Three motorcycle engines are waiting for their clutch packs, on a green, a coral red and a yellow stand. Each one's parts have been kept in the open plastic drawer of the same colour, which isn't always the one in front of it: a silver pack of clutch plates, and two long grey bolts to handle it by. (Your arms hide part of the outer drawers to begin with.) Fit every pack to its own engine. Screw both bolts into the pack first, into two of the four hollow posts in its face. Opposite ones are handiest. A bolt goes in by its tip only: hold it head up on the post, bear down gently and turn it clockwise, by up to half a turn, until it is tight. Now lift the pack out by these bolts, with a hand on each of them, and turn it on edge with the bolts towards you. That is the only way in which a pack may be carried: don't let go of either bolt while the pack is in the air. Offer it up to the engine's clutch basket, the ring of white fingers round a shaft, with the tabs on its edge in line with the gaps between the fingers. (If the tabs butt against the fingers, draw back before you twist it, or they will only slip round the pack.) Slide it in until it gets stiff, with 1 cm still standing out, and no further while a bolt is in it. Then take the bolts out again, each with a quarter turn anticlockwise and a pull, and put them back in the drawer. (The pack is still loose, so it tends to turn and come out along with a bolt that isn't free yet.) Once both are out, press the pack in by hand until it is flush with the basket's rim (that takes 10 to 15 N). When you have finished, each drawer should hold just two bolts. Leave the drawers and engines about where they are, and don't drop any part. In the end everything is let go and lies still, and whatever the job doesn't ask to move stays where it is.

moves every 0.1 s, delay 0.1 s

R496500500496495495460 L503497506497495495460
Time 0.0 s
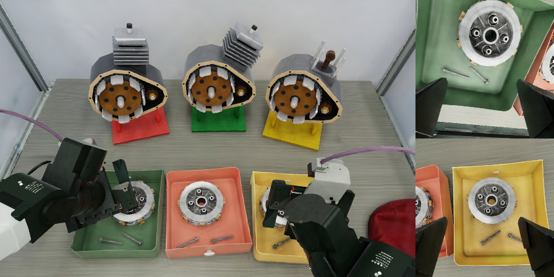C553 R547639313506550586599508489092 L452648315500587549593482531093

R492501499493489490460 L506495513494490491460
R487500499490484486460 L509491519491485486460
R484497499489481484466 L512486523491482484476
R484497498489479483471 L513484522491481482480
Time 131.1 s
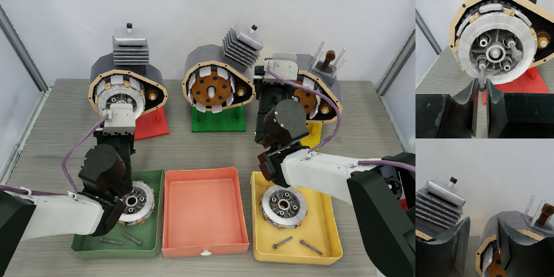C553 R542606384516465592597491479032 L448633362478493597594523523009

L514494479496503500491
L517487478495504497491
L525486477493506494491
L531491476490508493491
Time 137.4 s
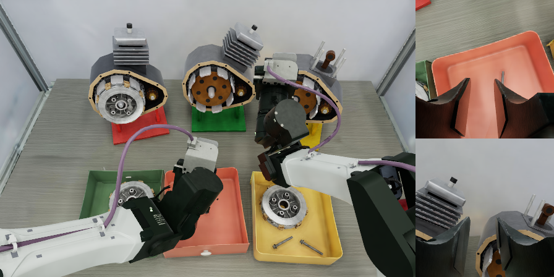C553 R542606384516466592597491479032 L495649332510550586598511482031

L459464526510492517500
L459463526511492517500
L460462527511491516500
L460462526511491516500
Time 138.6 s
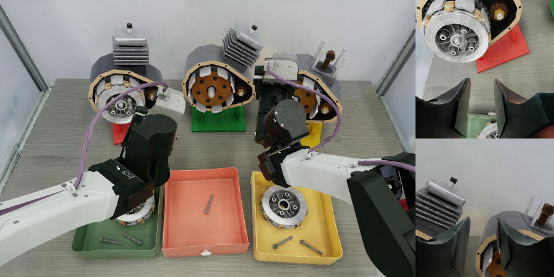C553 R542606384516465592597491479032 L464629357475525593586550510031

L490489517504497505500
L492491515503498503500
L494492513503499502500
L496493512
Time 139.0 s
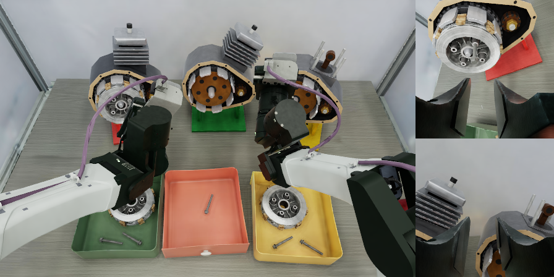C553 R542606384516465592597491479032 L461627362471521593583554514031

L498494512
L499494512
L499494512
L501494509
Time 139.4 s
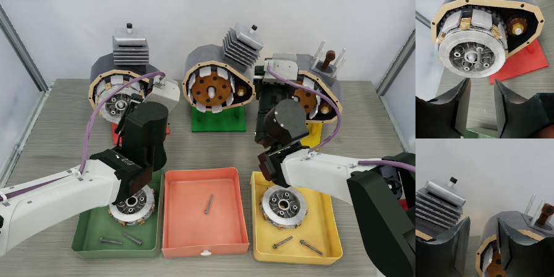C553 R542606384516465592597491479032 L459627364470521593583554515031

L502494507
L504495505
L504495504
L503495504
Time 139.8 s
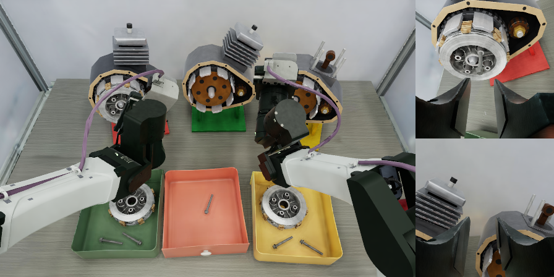C553 R542606384516465592597491479032 L459627365470520593583554515031

L503495503
L503495503
L502497502
L501498501
hold
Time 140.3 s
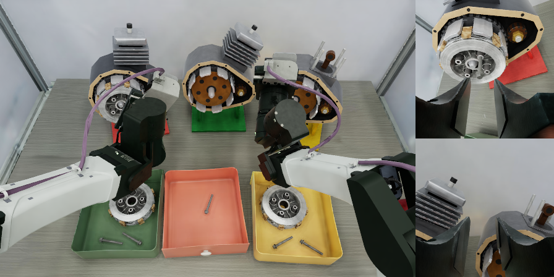C553 R542606384516465592597491479032 L460626366471519594583554514031

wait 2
L498502503
L496502506
L495503509
L495502507
L497501506
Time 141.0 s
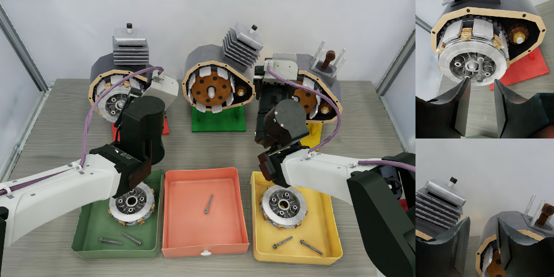C553 R542606384516465592597491479032 L458627368471520594583554514031

L497500506
L497500508
L496501508
L498501505
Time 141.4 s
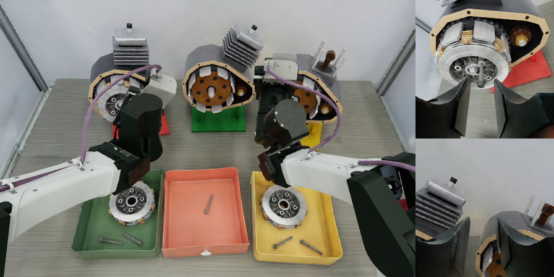C553 R542606384516465592597491479032 L457627370471520594583554514031

L499500503
hold
L500498501
hold
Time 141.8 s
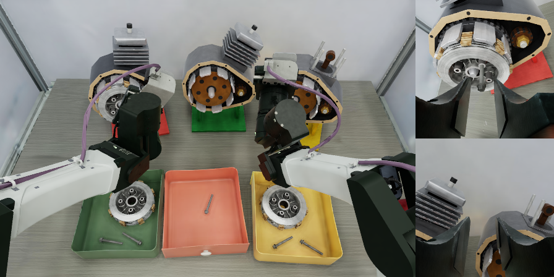C553 R542606384516465592597491479032 L457628371471520594583554514031

hold
L500499500500501500469
L500499500500501500469
L500499500500501500479
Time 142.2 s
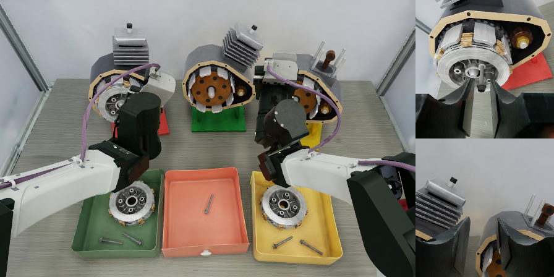C553 R542606384516465592597491479032 L457627371472520594583554514015

L500499500500500500491
L500499500501500500491
L500499500501500500491
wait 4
L500499499503499492491
L500498497505497485491
L500499497507496478491
L500498497509495472491
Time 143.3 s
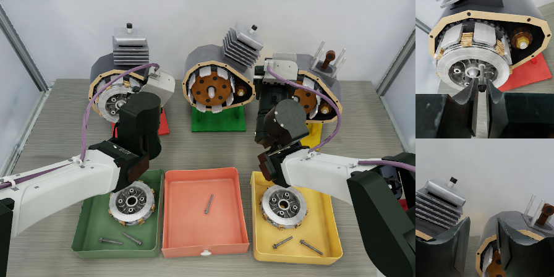C553 R542606384516465592597491479032 L457627371471519594585550516009

L499498497509494469491
L499498497510494468491
L499499497509494468491
L499499497509495468491
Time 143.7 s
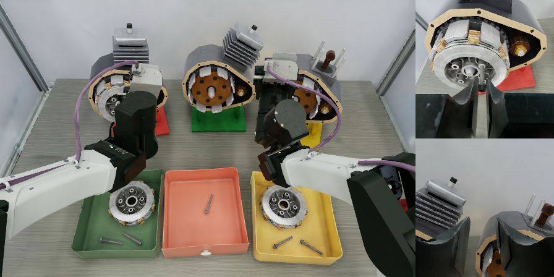C553 R542606384516465592597491479032 L457627371470520593593526524009

L499499497509495468491
L499499496509495468491
L499499497509495468491
L499499496509495468491
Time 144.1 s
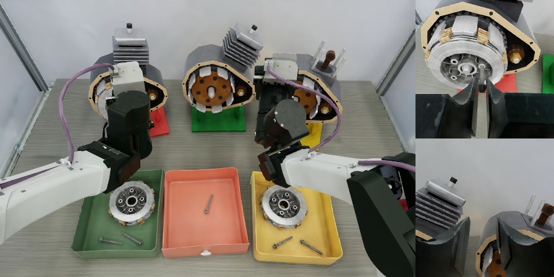C553 R542606384516465592597491479032 L457627371470521593595499531009

L500499496509495469491
L500499496509495469491
L500499495509495469491
L500499495509495469491
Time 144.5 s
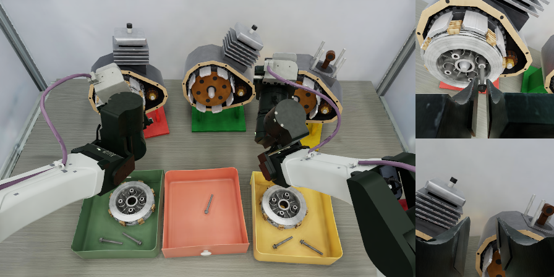C553 R542606384516465592597491479032 L456627371471522593590473535009

L500499495509495469491
L501499494509495469491
L501499494509495469491
L501499494509495469491
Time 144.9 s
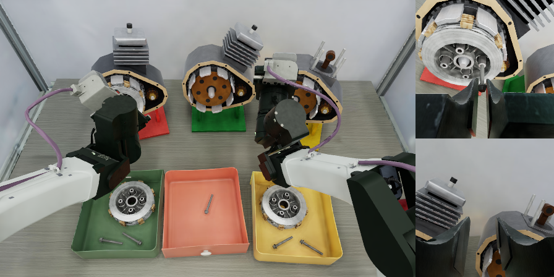C553 R542606384516465592597491479032 L456627370471522593579451536009

L501499494509495469491
L501499495509495469491
L501499495506496476491
L501498496504498484491
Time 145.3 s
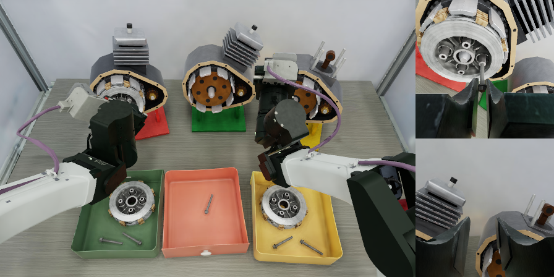C553 R542606384516465592597491479032 L456627370472523593562430536009

L501499497502499490491
L501499497502500493491
L501499497501500494491
L501498497501501494491
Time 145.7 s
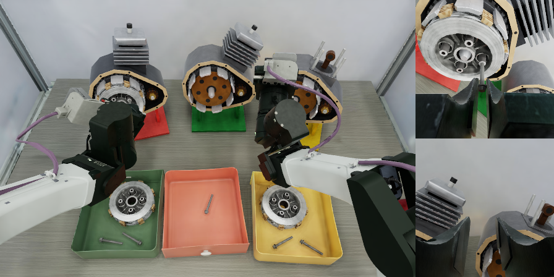C553 R542606384516465592597491479032 L456627369472523593557426536009

L500499497501501495491
L500499497501501495491
L501499497501501495491
L501499497501501495491
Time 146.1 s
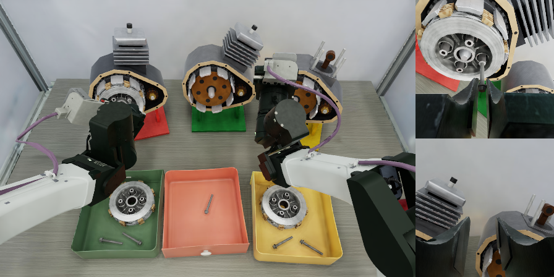C553 R542606384516465592597491479032 L456627369472523593555425536009

L501499497501501496491
L501499497
L501499497
L501499498
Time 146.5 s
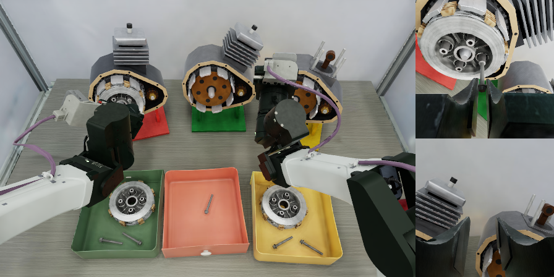C553 R542606384516465592597491479032 L456627369473524593552422535009

L501499498
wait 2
L503498493
L506497487
L508497482
L509496479499500502491
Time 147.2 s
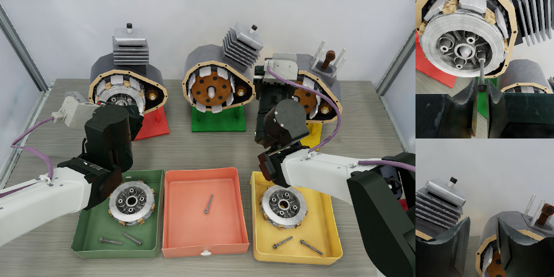C553 R542606384516465592597491479032 L457625367475523594552421533010

L512500476495501504491
L513507474489501507491
L519515469483503512491
L523520466478505516491
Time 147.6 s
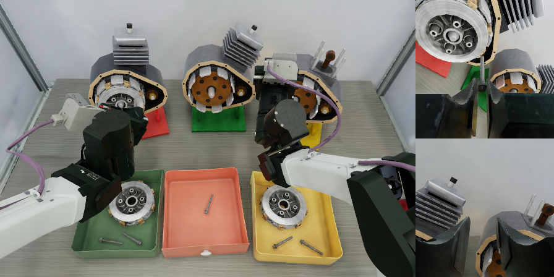C553 R542606384516465592597491479032 L462622359480525595555423532010

L525522466477506518491
L525522466477507520491
L522527465477507522491
L521531464477507524491
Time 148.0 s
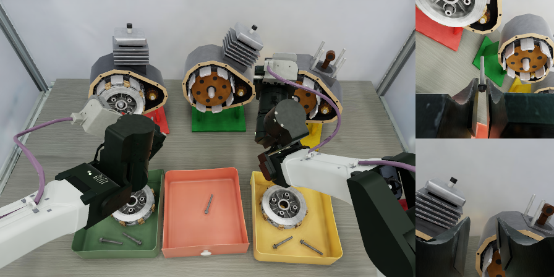C553 R542606384516465592597491479032 L472625351486537592566435537010

L511526474482504520491
L510530476483503522491
L510536476483504524491
L508532480486503521491
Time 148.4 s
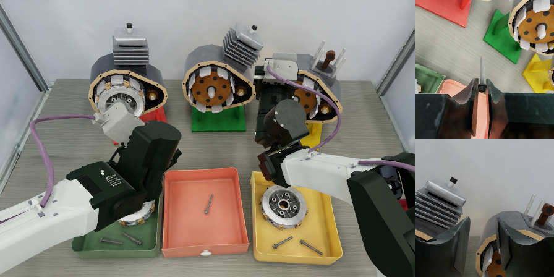C553 R542606384516465592597491479032 L480630342488549586579452538010

L512533478487504522491
L510533478487504523491
L509528482490504521491
L511532480489505523491
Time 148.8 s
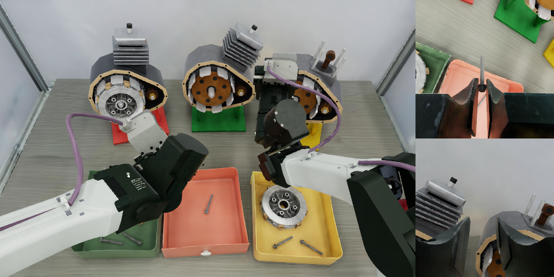C553 R542606384516465592597491479032 L488638336489557581587467535010

L509534479490505524491
L509530482492504523491
L509535481492505523491
L506536483493504523491
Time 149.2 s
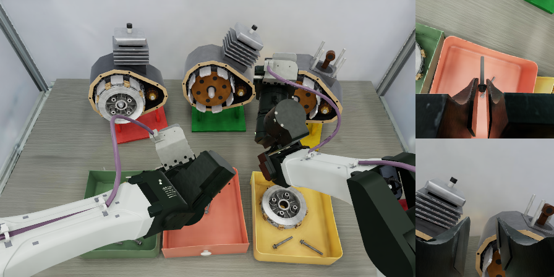C553 R542606384516465592597491479032 L494647330487563577594482530010

L503530487495503521491
L499530491497502518491
L494527495499500514491
L491524499501499512491
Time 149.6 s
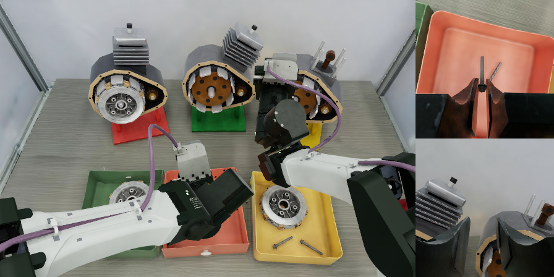C553 R542606384516465592597491479032 L498655326484565574596493527010

L490521500502499511491
L489522499501499511491
L489521499501499511491
L490521499501499510491
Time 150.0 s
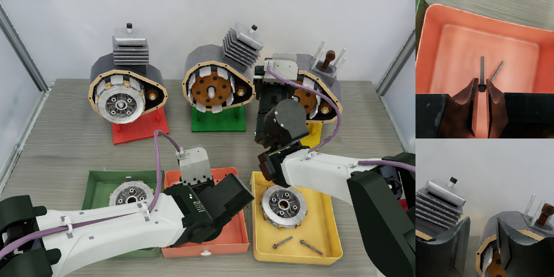C553 R542606384516465592597491479032 L498658326484565574596493527010

L489521499501499511491
L488521498501499511491
L489520499501499510491
L488520498502499510491
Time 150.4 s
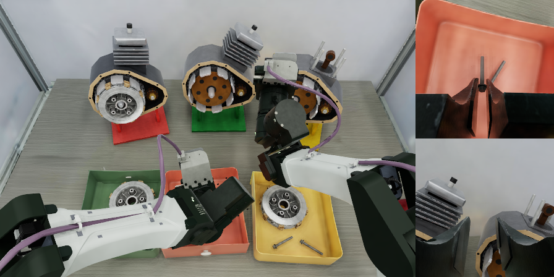C553 R542606384516465592597491479032 L498662326484565574596493527010

L488517498501499510491
L488514498501499511491
L489512499501499511491
L489511499501499511491
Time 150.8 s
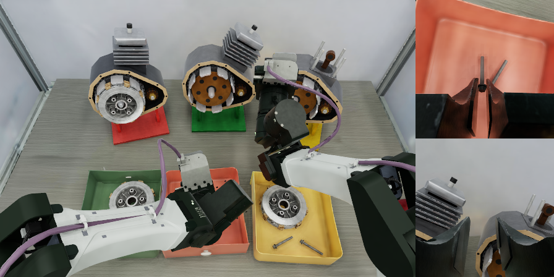C553 R542606384516465592597491479032 L498664326484565574596493527010

L489511499501499511491
L489509499501499510491
L490508499501499509491
L492503499501499507491
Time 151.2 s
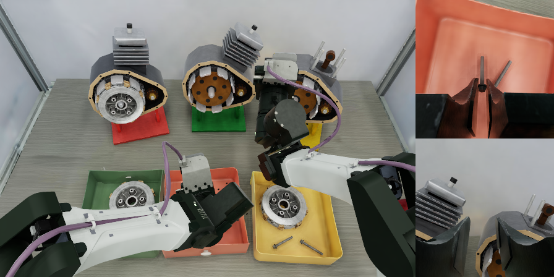C553 R542606384516465592597491479032 L497666326481564574596498527010

L494500499501499505491
L496499499500500503491
L498499500
hold
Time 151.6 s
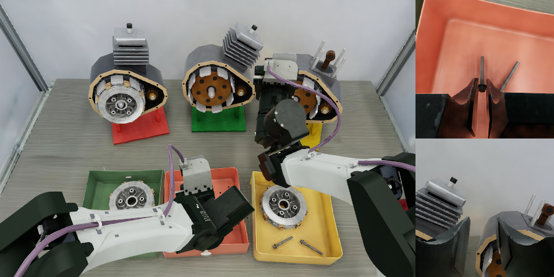C553 R542606384516465592597491479032 L495667326477562575596502527010

hold
hold
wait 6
L501499500500500499514
L501499500500500499514
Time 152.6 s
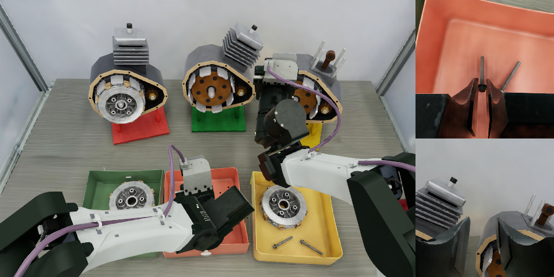C553 R542606384516465592597491479032 L495667326477562575596503527010

L501499500500500499513
hold
hold
hold
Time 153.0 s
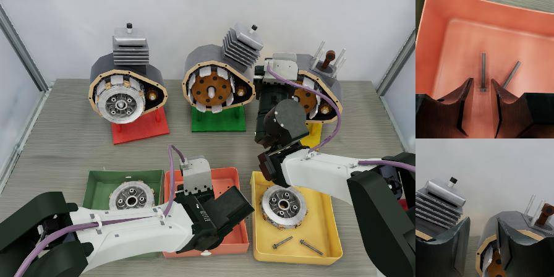C553 R542606384516465592597491479032 L495667326477562575596503527022

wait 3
L502489497
L503479494
L503470492
L504463489
L500461496501500499540
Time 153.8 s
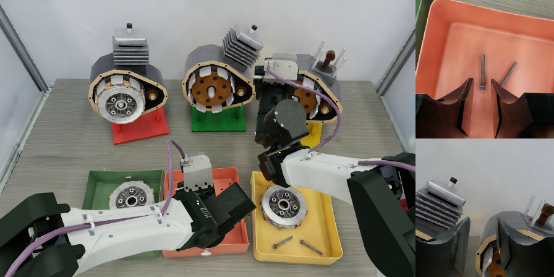C553 R542606384516465592597491479032 L496660325478562575596501527022

L494463503500500501540
L484464521502501502540
L477463536503502504524
L471467543504502504520
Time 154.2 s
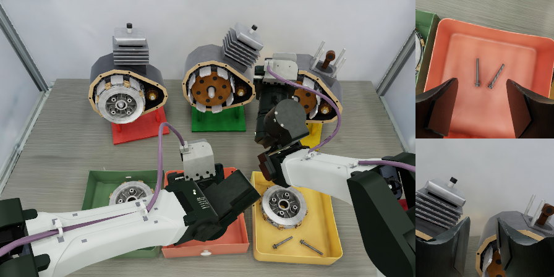C553 R542606384516465592597491479032 L496651327479561576596500526070

L474468543505503503509
L480472538506505502500
L481473535508505502500
L478474535509504501500
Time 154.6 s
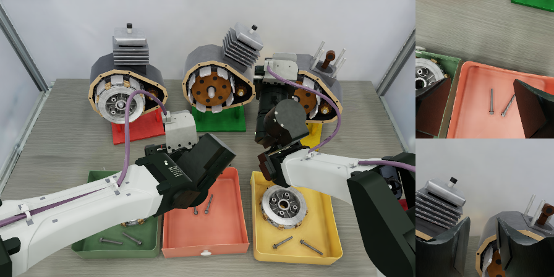C553 R542606384516465592597491479032 L486642341477557579596503527084

L475475534510503501500
L471480531511503502500
L468483529511503503500
L468484528512502503500
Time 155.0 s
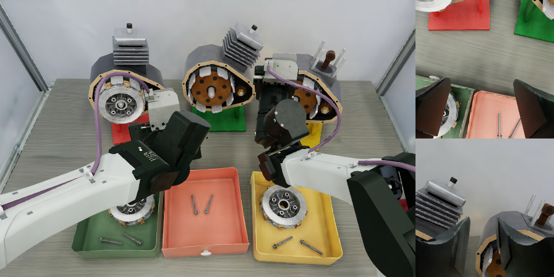C553 R542606384516465592597491479032 L476636351476549584596502527084

L467482527514502503500
L466481526516501503500
L466482524516502503500
L468481523516501502500
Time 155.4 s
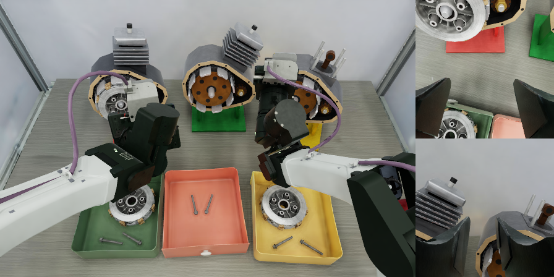C553 R542606384516465592597491479032 L466633357473540587596503528084

L472482521516502502500
L478484517514502501500
L483486514513502501500
L491487510510502500500
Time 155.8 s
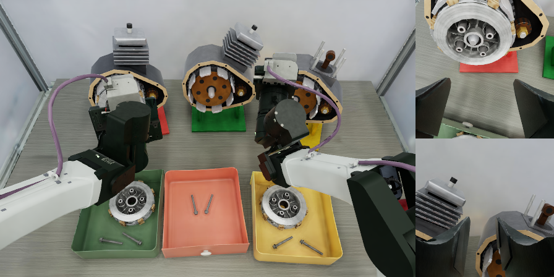C553 R542606384516465592597491479032 L455631363470529591595503530084

L495490511508503499500
L497493511506503499500
L496497512505502499500
L496500512503502499500
